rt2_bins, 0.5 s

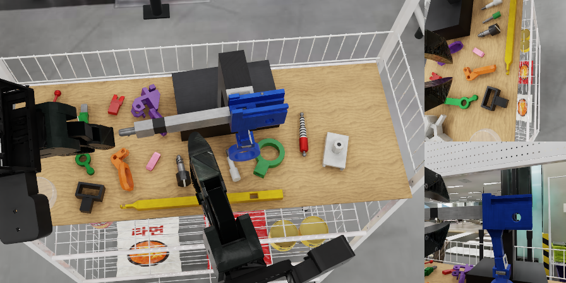R 507 40 197, 96 27 1, 1 0 -100, 30. L 558 185 113, 29 -28 -91, 1 96 -29, 20. Camera 239 38 774, 43 -3 -90, -8 -100 0

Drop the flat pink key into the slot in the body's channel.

0 128 128 128 128 128 128 172 118 117 108 157 101 65 197
